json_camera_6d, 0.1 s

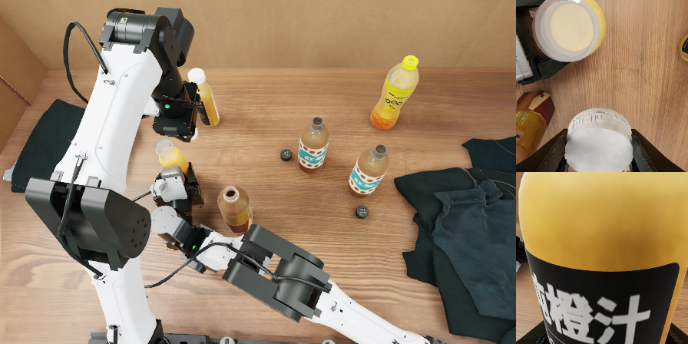R -191 -8 782, -13 -86 49, 99 -16 -1, 52. L -142 -84 651, 5 39 92, 7 -92 39, 38. Camera 752, -6 -44 -89
{"right": {"position": [-0.191, -0.008, 0.782], "rotation": [-0.086, -0.483, -0.871, 0.988, -0.156, -0.011], "gripper": 0.052}, "left": {"position": [-0.142, -0.084, 0.651], "rotation": [-0.996, -0.047, 0.075, 0.073, -0.920, 0.386], "gripper": 0.038}}

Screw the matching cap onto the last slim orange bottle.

{"right": {"position": [-0.191, -0.008, 0.782], "rotation": [-0.084, -0.484, -0.871, 0.988, -0.154, -0.010], "gripper": 0.033}, "left": {"position": [-0.187, -0.077, 0.633], "rotation": [-0.959, 0.278, -0.057, -0.278, -0.879, 0.388], "gripper": 0.027}}
